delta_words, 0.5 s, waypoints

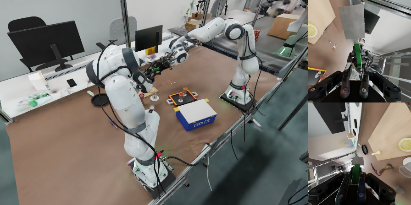R -33 713 1122, -92 27 -29, 34 91 -23, 21. L 5 688 1067, 52 5 85, -27 -94 22, 38. Camera 964, 0 70 72, 100 0 0

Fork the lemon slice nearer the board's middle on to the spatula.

R right 18 down 17 away 14 tipaway 16 ccw 11 tipleft 7 close 21 L left 67 down 22 near 25 tipaway 8 cw 13 tipleft 29 open 1
